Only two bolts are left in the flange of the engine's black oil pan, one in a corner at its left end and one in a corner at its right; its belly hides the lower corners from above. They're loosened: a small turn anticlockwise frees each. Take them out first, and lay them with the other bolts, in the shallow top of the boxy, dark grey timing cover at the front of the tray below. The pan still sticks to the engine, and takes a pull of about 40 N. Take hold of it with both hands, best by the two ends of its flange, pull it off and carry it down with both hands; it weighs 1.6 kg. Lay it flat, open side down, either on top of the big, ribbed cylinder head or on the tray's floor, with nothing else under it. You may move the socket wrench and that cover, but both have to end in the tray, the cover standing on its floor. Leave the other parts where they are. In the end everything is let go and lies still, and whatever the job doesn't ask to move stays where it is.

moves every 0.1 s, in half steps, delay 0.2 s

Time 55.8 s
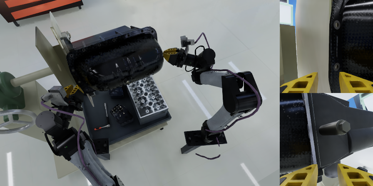C562 R527645376403488520513541590024 L430637333515500599595473485026

R497466485515496502500
R497468485512498502500
R497476485511498501500
R499488490506498501500
R499496497
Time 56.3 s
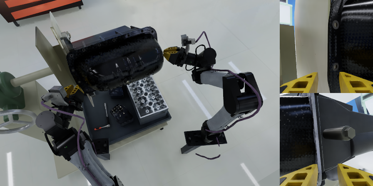C562 R526642375403486519512537592024 L430637333516500599595473484026

hold
hold
hold
R487494499503500499500 L500498509501504498500
R472486501506500501500 L499496518502508497500
R474488502 L499498518500508496500
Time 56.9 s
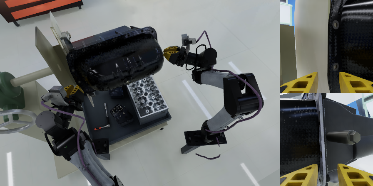C562 R526640374403485518512535593024 L430636333516500599595473484026

R476490507 L497502521498508495500
R481498514499506502500 L498502520500508496500
R481500514497508501500 L501502519502508497500
R482500513497508501500 L500502516500506496500
R483504514496508500500 L501500514
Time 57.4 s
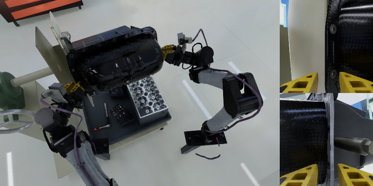C562 R521638373402484514509531595024 L431636336523499597593472478026

R483502514496508500500 L499500513501504498500
R487500511497506501500 L499502511
R488500509497506501500 L498504512499502497500
R484500505 L500504512499504497500
R485502503 L499506511
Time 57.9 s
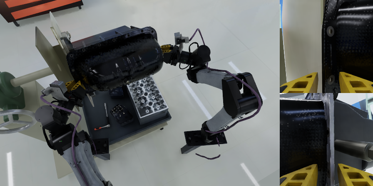C562 R518638373402484515510532594024 L432635338526497596592471474026

R488502500 L495506509
R488504498 L497506505
R489504496 L497506505
R489504496 L497508505
R489504496 L497508505
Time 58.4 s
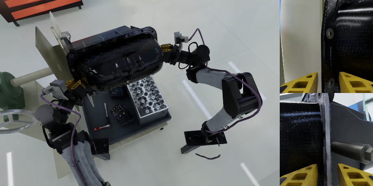C562 R517637375403484518512532594024 L433635339528496596592471472026

R489504496 L497508505
R489504496 L497508505
R490504494 L497508505
R490504492 L498508503
R490504492 L498508503
R493502492 L498506503
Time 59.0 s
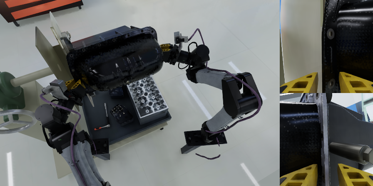C562 R517637375403484519513533594024 L432635339528497596592471472026

R493502492 L498506503
R493502492 L499506502
R491502491 L499506502
R493502492 L499506502
R493502492 L499506502
R494502490 L499506502
R494502490 L499506502
R493502492 L499504502
R493502492
R492502489
